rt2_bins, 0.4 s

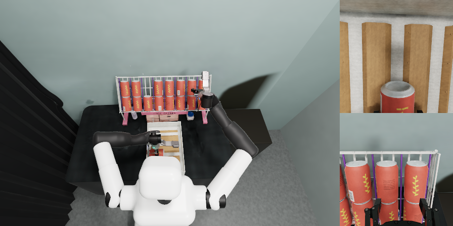R 672 -213 422, 81 3 -59, 3 -100 -1, 72. L 354 74 56, 0 -1 -100, -100 -5 0, 72. Camera -101 -23 1324, 54 0 -84, 1 -100 0

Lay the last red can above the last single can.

0 128 128 128 128 128 128 0 128 129 119 128 129 126 76
